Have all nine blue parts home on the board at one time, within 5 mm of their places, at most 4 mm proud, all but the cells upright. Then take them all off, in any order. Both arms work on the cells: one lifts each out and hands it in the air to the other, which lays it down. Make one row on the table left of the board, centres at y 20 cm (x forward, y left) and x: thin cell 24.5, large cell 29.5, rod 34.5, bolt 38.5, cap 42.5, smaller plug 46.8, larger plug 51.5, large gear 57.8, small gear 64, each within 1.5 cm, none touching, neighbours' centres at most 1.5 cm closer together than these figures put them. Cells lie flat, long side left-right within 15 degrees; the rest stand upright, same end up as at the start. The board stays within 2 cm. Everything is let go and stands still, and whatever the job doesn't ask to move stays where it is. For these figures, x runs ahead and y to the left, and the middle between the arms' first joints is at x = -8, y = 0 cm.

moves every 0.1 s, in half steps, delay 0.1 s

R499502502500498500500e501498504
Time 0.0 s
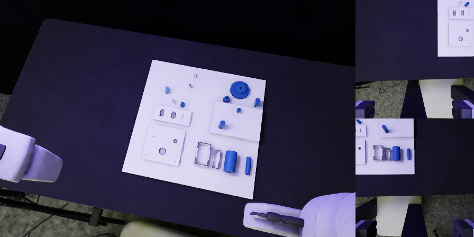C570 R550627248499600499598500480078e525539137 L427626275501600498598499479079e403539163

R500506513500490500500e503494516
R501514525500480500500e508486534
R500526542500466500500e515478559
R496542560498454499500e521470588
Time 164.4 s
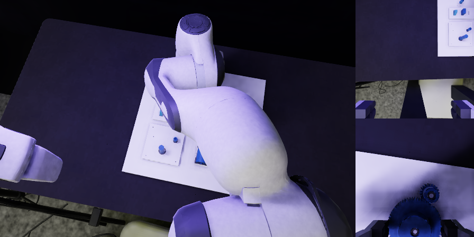C570 R509695352500600501600500496053e524591245 L427626275501600498598499479078e403539163

R517440432498466499500
R524466409496456501500
R527484400497452501500
R529492394500452500500
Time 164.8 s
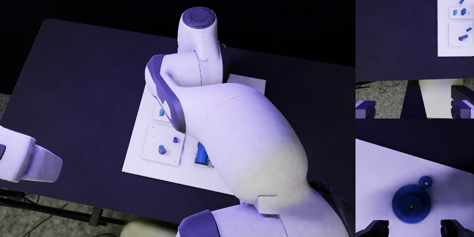C570 R511687348500600500599500513053e526582242 L427626275501600498598499479078e403539163

R527494393500450500500
R528490391500450500500
R525488393500450500500
R527486393502450501500
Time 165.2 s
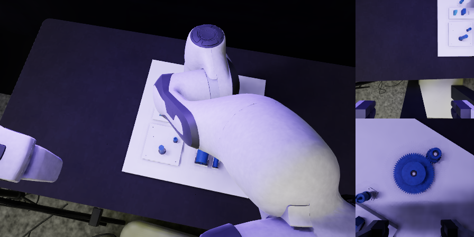C570 R515689337500600499592500538053e530574238 L427626275501600498598499479078e403539163

R527486393502450501500
R529486392502450501500
R529488392502450501500
R529488392503450499500
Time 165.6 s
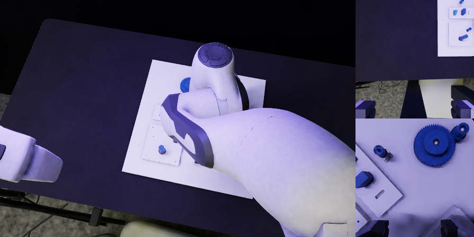C570 R518689326500600499579501562053e534566234 L427626275501600498598499479078e403539163

R529488392503452499500
R529488392501452498500
R529486392500452500500
R529486392502450501500
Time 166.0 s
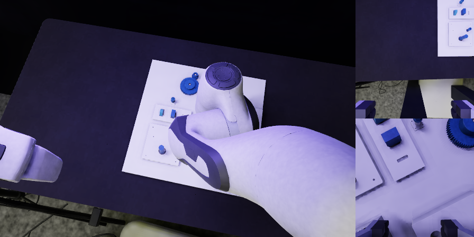C570 R522689314500600499560501580053e538561229 L427626275501600498598499479078e403539163

R529486394502452501500
R522488415503466499500
R521488421503470499500
R518490428503472499500
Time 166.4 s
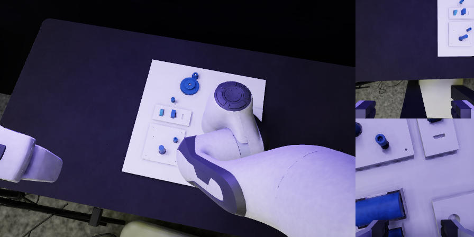C570 R525689304500600499539501592053e541556224 L427626275501600498598499479078e403539163

R516490429503472499500
R514490442502482501500
R514494448502486501500
R513498452503488499500
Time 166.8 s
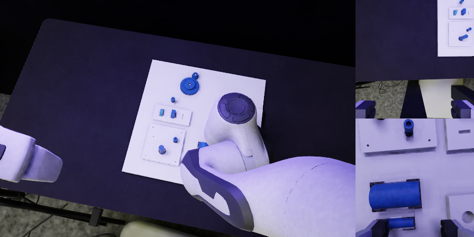C570 R527690299500600499527501596053e542554222 L427626275501600498598499479078e403539163

R512502454503490499500
R512502455503492499500
R510506461
R511508466
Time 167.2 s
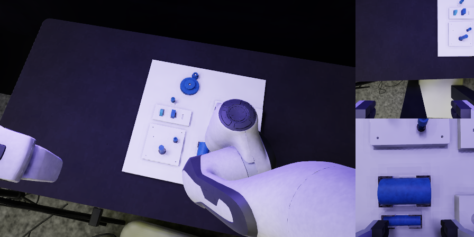C570 R527691296500600500521501598053e543554222 L427626275501600498598499479078e403539163

R512510468
R513508473
R512508474
R512506476
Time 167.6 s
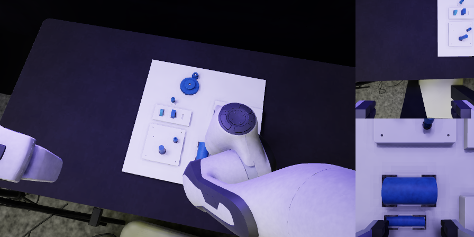C570 R527692295500600500519500598053e543554222 L427626275501600498598499479078e403539163

R512506476
R512506476
R512506476
R509504478
R505500485
